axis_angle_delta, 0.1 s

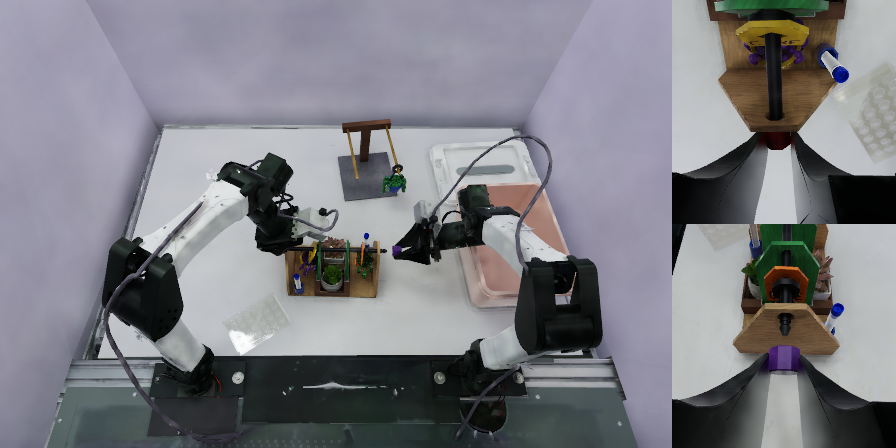R 256 -140 124, 3 95 -31, 100 -3 0, 24. L 263 131 125, -2 -35 -94, -100 3 1, 21. Camera -174 6 948, 52 0 -86, 0 -100 0

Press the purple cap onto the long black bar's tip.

right position: 0.1 0.7 0.0; rotation: -0.93 -0.05 -0.37 1.0; gripper: 0.0
left position: 0.0 0.0 0.0; rotation: 0.24 -0.89 -0.38 0.1; gripper: 0.0
